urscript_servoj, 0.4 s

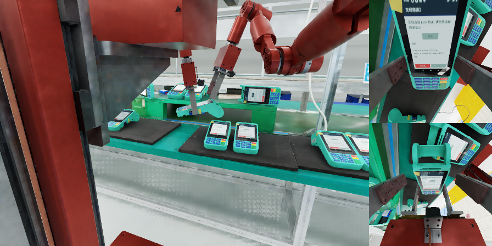R joints 160 -105 -98 -55 28 126 102, 399 -65 171, -14 32 -94, -93 -38 1, 93. L joints -136 -112 157 -79 -36 104 -13, 373 -7 115, 5 -16 -99, -93 -37 1, 73. Camera -317 -246 284, 88 36 -30, 38 -93 0
servoj([2.8008, -1.8359, -1.7092, -0.9646, 0.4915, 2.1934, 1.7775]) # right
rq_move(3) # right
servoj([-2.3789, -1.9633, 2.7425, -1.3834, -0.6298, 1.8163, -0.2231]) # left
rq_move(58) # left

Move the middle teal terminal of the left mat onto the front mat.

servoj([2.7266, -1.8491, -1.7502, -0.9186, 0.4734, 2.0947, 1.7482]) # right
rq_move(17) # right
servoj([-2.3765, -1.9544, 2.7397, -1.3932, -0.6295, 1.8140, -0.2197]) # left
rq_move(106) # left
